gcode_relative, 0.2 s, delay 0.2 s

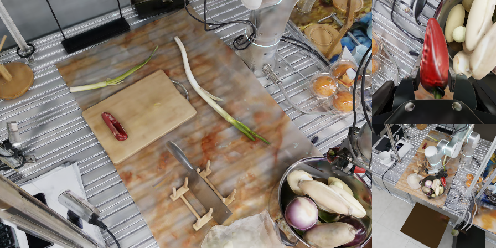R 98 482 207, -23 -14 -96, 82 50 -27, 43. Camera 623 546 990, -24 -39 -89, -88 48 2

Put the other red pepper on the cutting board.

G91 G1 X0.1 Y-0.1 Z-0.4 A0.0 B0.0 C0.0 S3.6
